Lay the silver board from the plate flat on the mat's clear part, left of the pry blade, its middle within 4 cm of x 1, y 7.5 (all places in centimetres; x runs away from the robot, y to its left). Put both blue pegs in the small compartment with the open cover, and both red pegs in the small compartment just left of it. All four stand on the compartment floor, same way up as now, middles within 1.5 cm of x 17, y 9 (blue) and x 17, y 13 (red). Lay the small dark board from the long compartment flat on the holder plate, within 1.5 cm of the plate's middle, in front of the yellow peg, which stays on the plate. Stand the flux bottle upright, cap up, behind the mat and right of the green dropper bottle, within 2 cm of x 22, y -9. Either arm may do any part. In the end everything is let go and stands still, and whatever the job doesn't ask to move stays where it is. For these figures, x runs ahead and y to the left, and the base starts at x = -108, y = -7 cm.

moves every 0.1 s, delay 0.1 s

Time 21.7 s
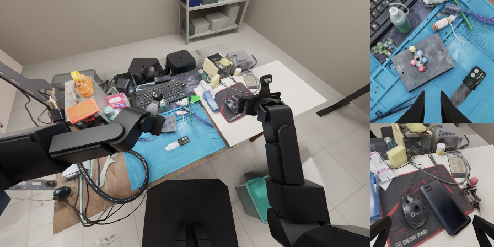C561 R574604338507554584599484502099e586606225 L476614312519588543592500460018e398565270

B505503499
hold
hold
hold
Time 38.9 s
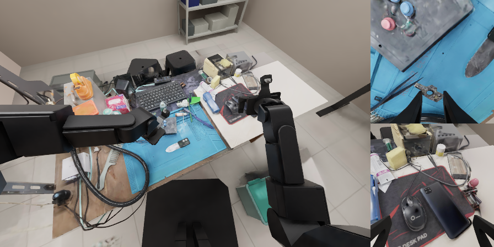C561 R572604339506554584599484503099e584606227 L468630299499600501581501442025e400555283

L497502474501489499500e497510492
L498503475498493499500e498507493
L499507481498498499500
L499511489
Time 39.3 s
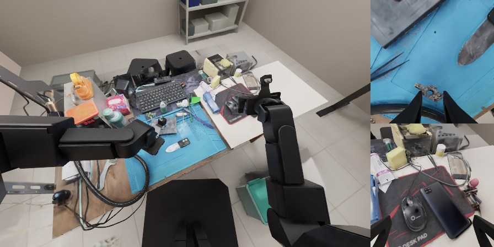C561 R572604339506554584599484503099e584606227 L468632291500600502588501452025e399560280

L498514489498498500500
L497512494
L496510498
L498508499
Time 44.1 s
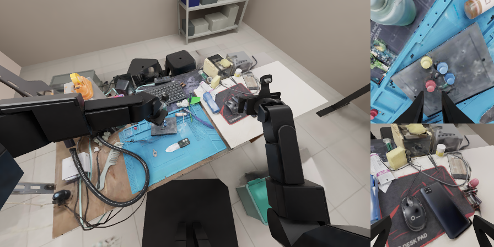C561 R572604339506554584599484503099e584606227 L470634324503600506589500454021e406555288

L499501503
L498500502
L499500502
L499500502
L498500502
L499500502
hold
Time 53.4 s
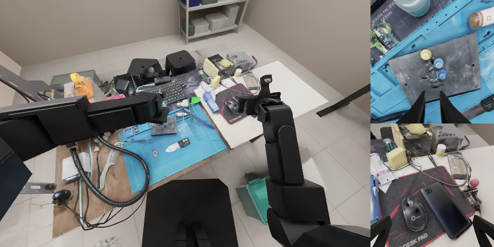C561 R572604339506554584599484503099e584606227 L473630322504600506598498481017e408559288

L509504504
L506503503
L503505502
L502507501
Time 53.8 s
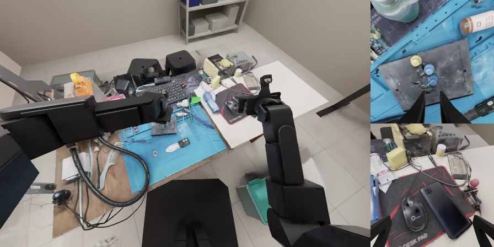C561 R572604339506554584599484503099e584606227 L476631323504600507598498481017e412560289

L501509501
L502509501
L501508499
L500506498
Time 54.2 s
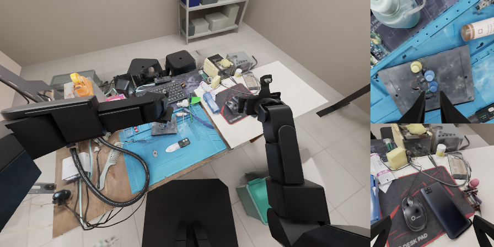C561 R572604339506554584599484503099e584606227 L476633325503600508598499482017e413561289

L500504498
L500503498
L500503498
L500503498
L501503498
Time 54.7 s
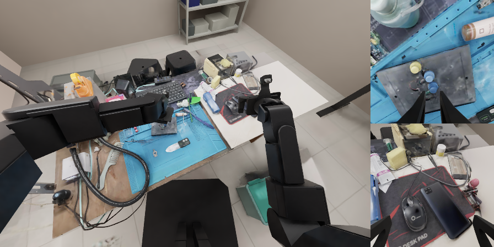C561 R572604339506554584599484503099e584606227 L476633324502600508598499481017e413561289

L501502499
hold
hold
hold
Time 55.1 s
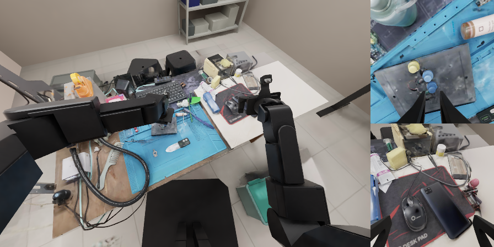C561 R572604339506554584599484503099e584606227 L476634324502600508598499480017e413562290

L499504500
L499506500500501501500
L500506499
L501505500
L501506500
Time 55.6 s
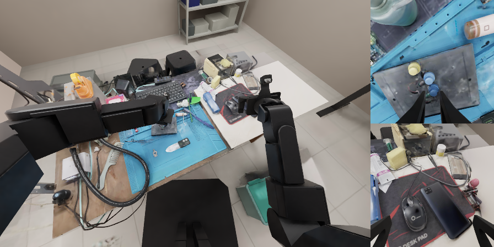C561 R572604339506554584599484503099e584606227 L476635324501600508598500480017e414562289

L500504500
L500502499
hold
hold
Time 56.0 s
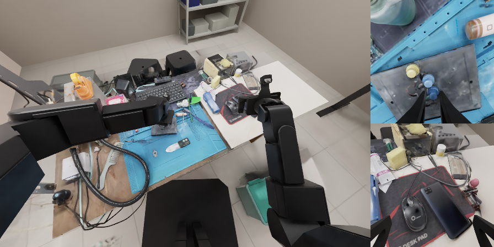C561 R572604339506554584599484503099e584606227 L476637324501600508598501480017e414563289

L500500500500500500489
L501500500500500499489
hold
hold
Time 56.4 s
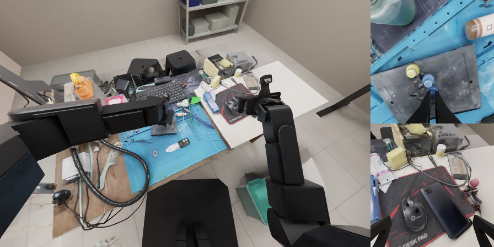C561 R572604339506554584599484503099e584606227 L476637324501600508598500480005e414563289

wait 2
L499497501
L498495502
L498487502
L499480502
L489477503
L478474508502499499500
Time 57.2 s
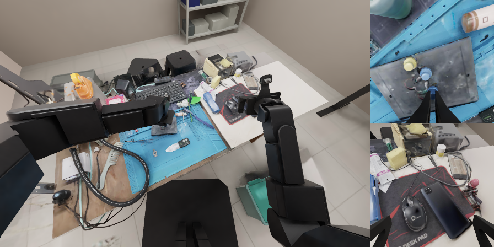C561 R572604339506554584599484503099e584606227 L476635322501600506598500479005e413562289

L463483507
L462490506501498499500
L466493505501497500500
L467495504501497500500
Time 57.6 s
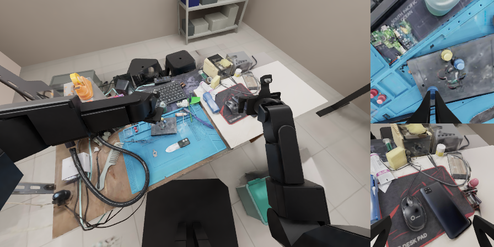C561 R572604339506554584599484503099e584606227 L463631323500600506598501481005e404557285

L471496504
L471496503501497499500
L479498501500497499500
L487504500
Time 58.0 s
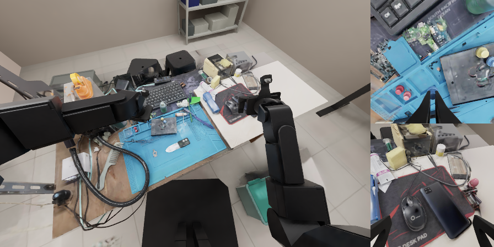C561 R572604339506554584599484503099e584606227 L453630324500600507598501482006e397554281

L491507501
L489510500
L488508501500497501500
L490504502500497501500
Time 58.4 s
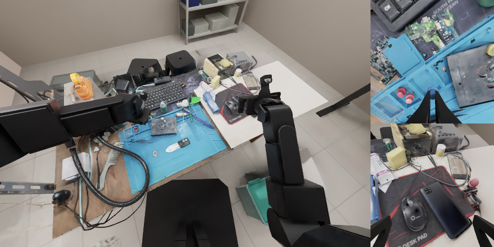C561 R572604339506554584599484503099e584606227 L451634323501600507598500481006e396555279

L493504503
L494505502
L494507501
L496507501
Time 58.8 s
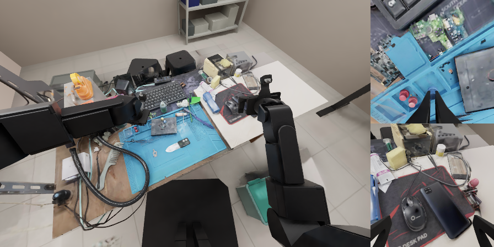C561 R572604339506554584599484503099e584606227 L450636323501600508598501483006e396555278

L496504502
L497501502
L499499502
L499498502
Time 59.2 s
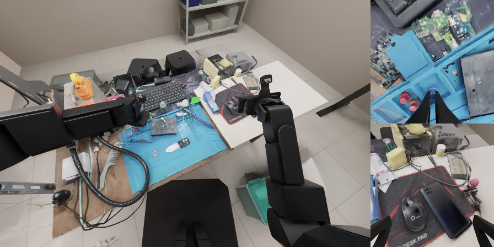C561 R572604339506554584599484503099e584606227 L449637323500600507599501483005e396556278

L499498502
L499499502
L499499502
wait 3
L500502501
L500505500
L500507501
L500508500
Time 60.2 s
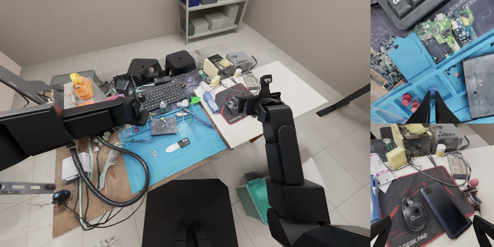C561 R572604339506554584599484503099e584606227 L448638324500600508599501484005e396556278

L502507499
L502505499
L503504499500500499513
L503503499500500499513
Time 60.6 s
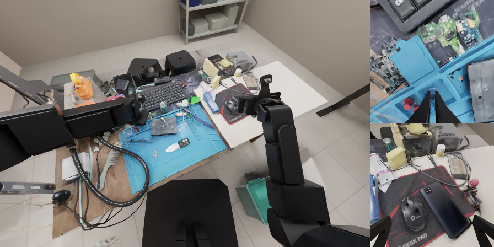C561 R572604339506554584599484503099e584606227 L447639325500600508599501484007e396556278

L503503498499500500508
L503503497
L503503498
L502503498
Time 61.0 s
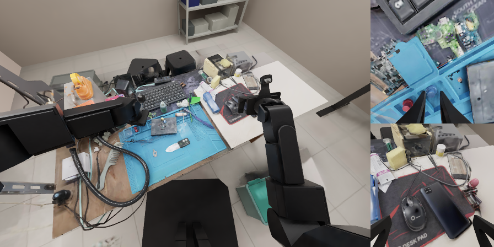C561 R572604339506554584599484503099e584606227 L448639325501600508599501485017e396557278

L499498499
L496492501
L501481503
L507472503501502499500
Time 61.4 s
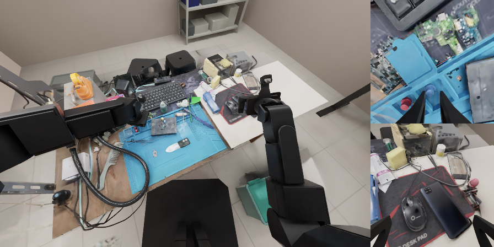C561 R572604339506554584599484503099e584606227 L448639324500600506599501485017e396557278

L523471507502505499500
L532479507502506499500
L538487506502506499500
L541492502502508499500
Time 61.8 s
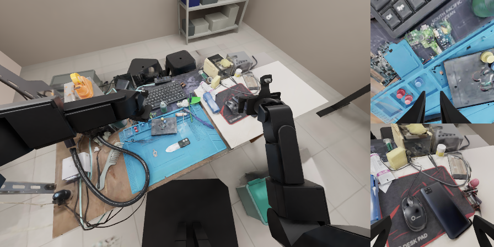C561 R572604339506554584599484503099e584606227 L455631326502600506598499483017e398555282

L536494503502508500500
L531495504502506501500
L522496504502504501500
L515499504501504501500
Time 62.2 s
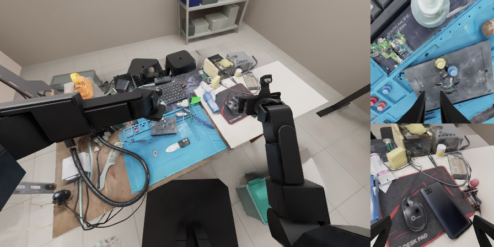C561 R572604339506554584599484503099e584606227 L469630326503600506597498475017e406557287

L509502505501503501500
L509503507
L508502506
L505502504
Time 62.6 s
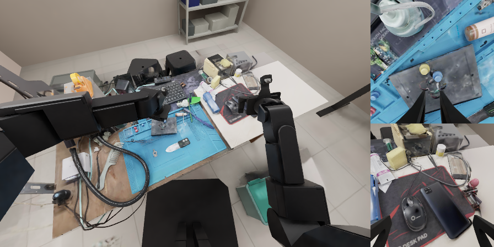C561 R572604339506554584599484503099e584606227 L474631327504600506596498473017e410558290

L502503503501502502500
L500506503
L500508503
L500508503
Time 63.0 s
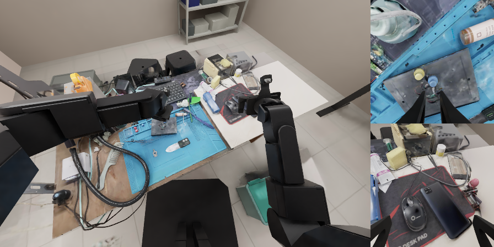C561 R572604339506554584599484503099e584606227 L475633328503600506596498472017e412559291

L500505502
L498503500
L498503499
L498503499
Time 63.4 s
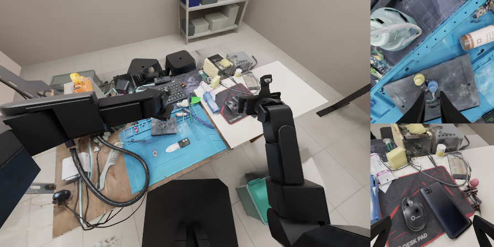C561 R572604339506554584599484503099e584606227 L475633329503600507596499472017e413559291

L498503499
L498503499
L499502499
hold
hold
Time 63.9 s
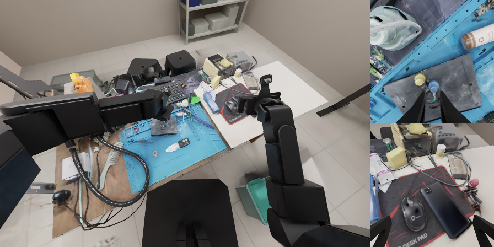C561 R572604339506554584599484503099e584606227 L475634329502600507596500472017e413559291

hold
L501503500
L501506499
L501506499
L501506499
L501506500
L501504500
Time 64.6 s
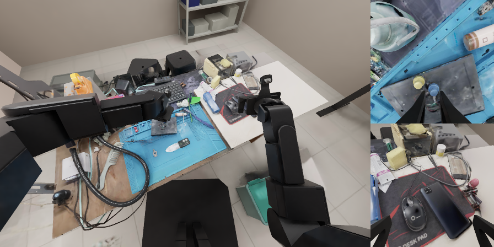C561 R572604339506554584599484503099e584606227 L475636329502600507596500472017e414560291

L500503499
hold
hold
L501500500501500500489
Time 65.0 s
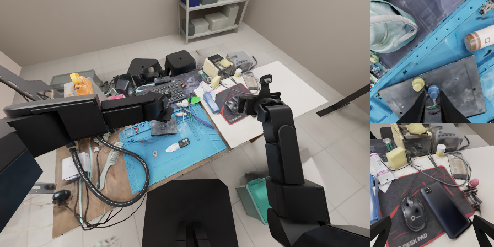C561 R572604339506554584599484503099e584606227 L475637328502600507596500471017e414560291

L501500500501500500489
hold
L501500499
L501500499
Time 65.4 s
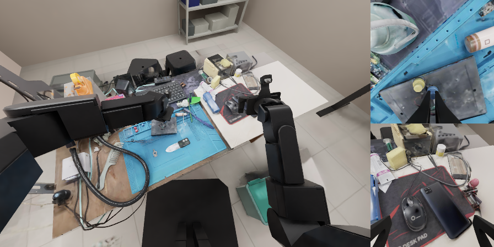C561 R572604339506554584599484503099e584606227 L475636328502600508596500471005e414560291

hold
L500498500
L499495502
L499488502
L499481502
L492477500501499499500
L479474502502498499500
L466482499502495499500
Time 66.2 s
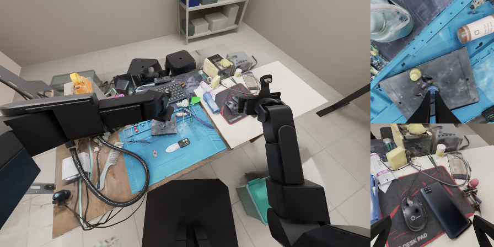C561 R572604339506554584599484503099e584606227 L475633326502600506596500471005e412559290

L462490496502494499500
L468494495501495499500
L469497492500495499500
L471499492500495499500
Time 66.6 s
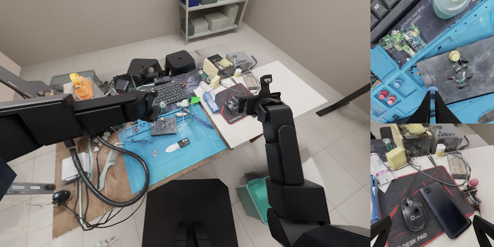C561 R572604339506554584599484503099e584606227 L461630324500600508597501477005e401555284

L472498493500494499500
L481497497500496499500
L490501499
L493504500501498498500
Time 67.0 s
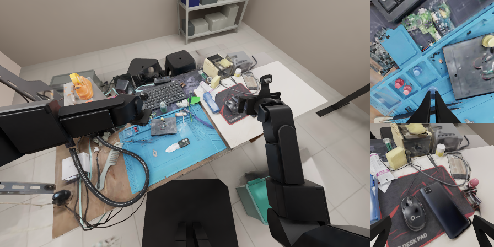C561 R572604339506554584599484503099e584606227 L452631321500600507598502482005e396554279

L491507499501497499500
L489507500
L490503503
L490503505500497500500
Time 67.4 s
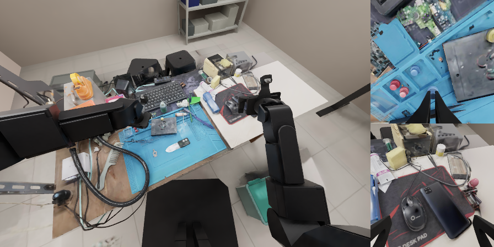C561 R572604339506554584599484503099e584606227 L452635319501600507598500481005e395556277

L491504505500497500500
L492506504500497500500
L494506504
L495503504
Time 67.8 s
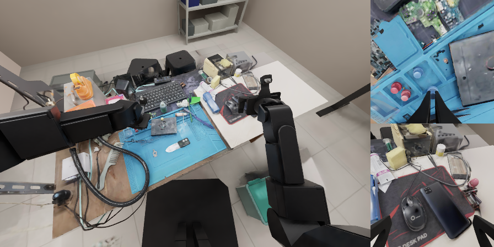C561 R572604339506554584599484503099e584606227 L450637319501600507598500482005e395557276

L495500505
L497498505
L497498505
L497498505
L497498505
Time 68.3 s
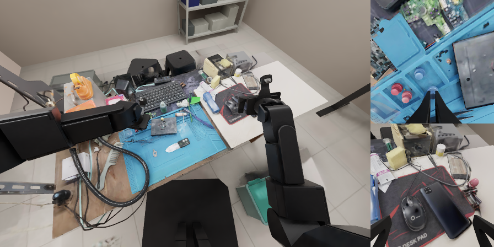C561 R572604339506554584599484503099e584606227 L450638319501600507598500483005e395557276

L497499504
L498499502
hold
hold
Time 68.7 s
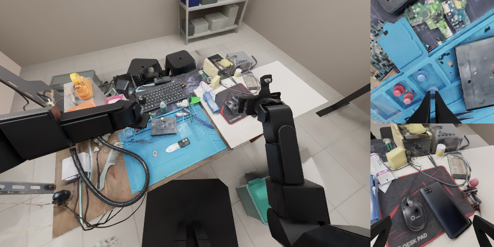C561 R572604339506554584599484503099e584606227 L450637320501600507599500484005e395557276

hold
L500503501
L499506501
L499508500
L499508498
L501506498500500500513
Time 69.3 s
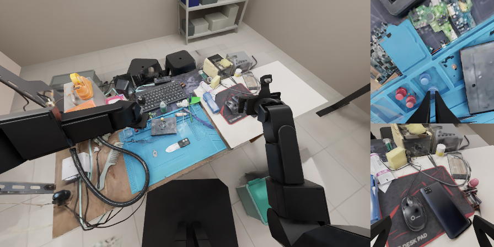C561 R572604339506554584599484503099e584606227 L449639320501600508599500484005e395557276

L502504499500500500513
L503502499500500500508
L503502499
L504502499
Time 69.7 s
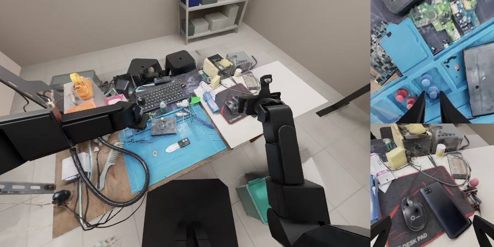C561 R572604339506554584599484503099e584606227 L448639320501600508599501484017e395557276

L504502498
L501497501
L496492503
L500482505500503501500
L505476506500506502500
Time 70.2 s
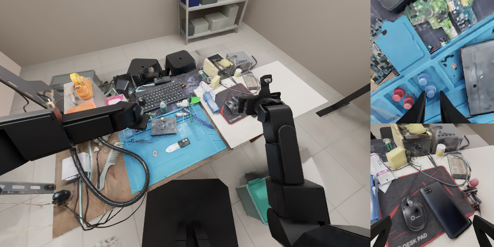C561 R572604339506554584599484503099e584606227 L449639319501600506599500484017e395557277

L516474512500512503500
L524481512499517505500
L529491510498520506500
L526495511498520507500
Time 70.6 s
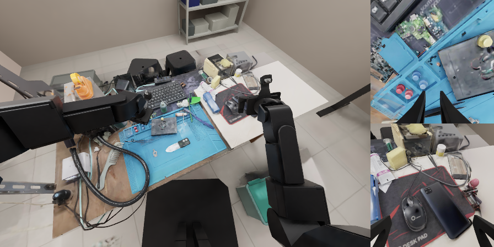C561 R572604339506554584599484503099e584606227 L456631323498600503595503468017e398553283

L518498513499517508500
L518498514499517508500
L521499513498518508500
L522498515499518507500e534482528
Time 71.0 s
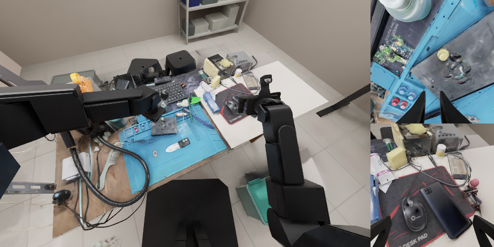C561 R572604339506554584599484503099e584606227 L466630326491600500583508444017e409550293

L521498516499517507500e535480527
L519497515499517509500
L518499514499517508500
L518501512498518508500
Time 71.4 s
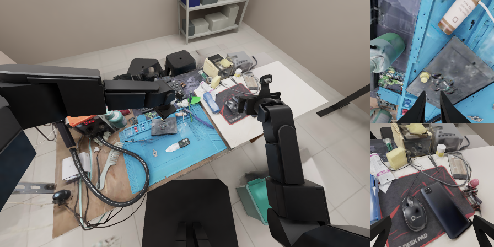C561 R572604339506554584599484503099e584606227 L476630330483599499565511425017e422544302

L516499516499517508507e538480518
L517497518500517508507e542478518
L517495517500517509507
L517498516499517508500
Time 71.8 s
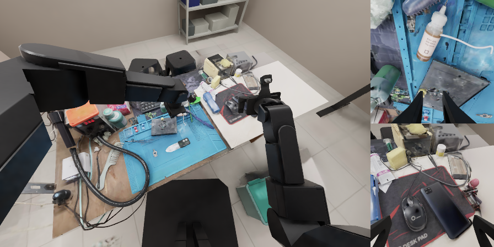C561 R572604339506554584599484503099e584606227 L487630334474597501539511409025e438540309

L516501514499517508505
L513500517500515508500
L506498515501509506500e525490504
L502501514502505504500
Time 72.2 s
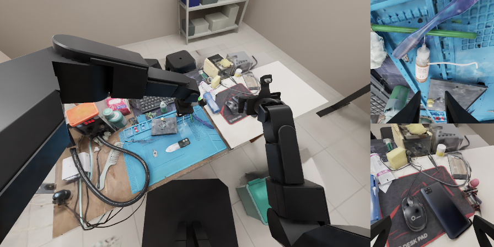C561 R572604339506554584599484503099e584606227 L494631336469595503519509402029e449538311

L501503511501505504500
L503505509501504504500
L503504506501504503500
L499505505501502502500
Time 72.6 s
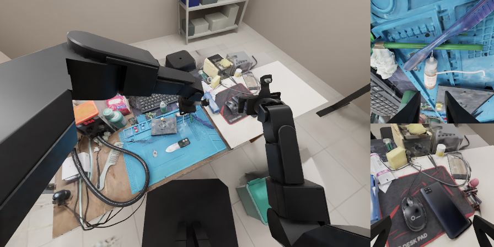C561 R572604339506554584599484503099e584606227 L496632339466594505513510401029e456538312

L496507505501501502500
L497509504501502503500
L498511501501502503500
L498508501e502510498
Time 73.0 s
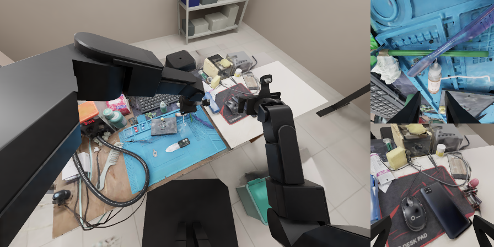C561 R572604339506554584599484503099e584606227 L497633340466594506511510401029e458538311

L496505501e498508498
L497503500
L497500502
L497499503
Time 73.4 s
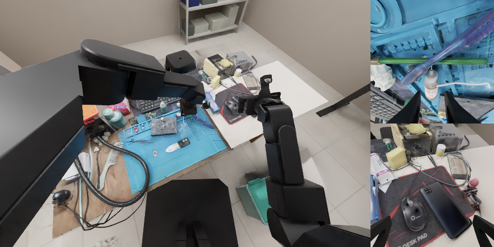C561 R572604339506554584599484503099e584606227 L497635340464593507509511401029e459541311

L497499503
L497499503
L497499503
L498500503
L498500502
L498500501
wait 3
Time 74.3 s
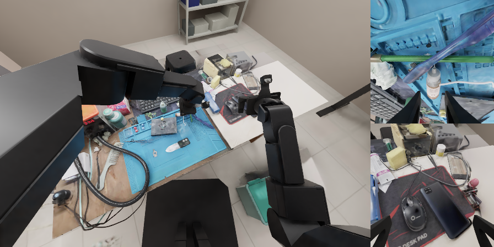C561 R572604339506554584599484503099e584606227 L496635340464593507510511401029e459541311

hold
L500504499499502500500
L499507498499503500500
L499506500
L499508499
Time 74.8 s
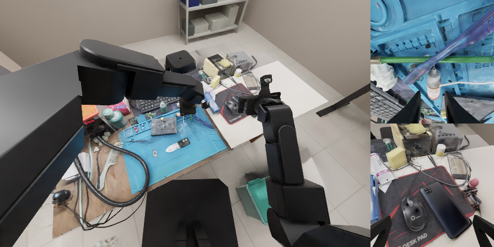C561 R572604339506554584599484503099e584606227 L496636341464593507507511401029e459541311

L499510499
L499511499
L500511498
L502511498e502512497
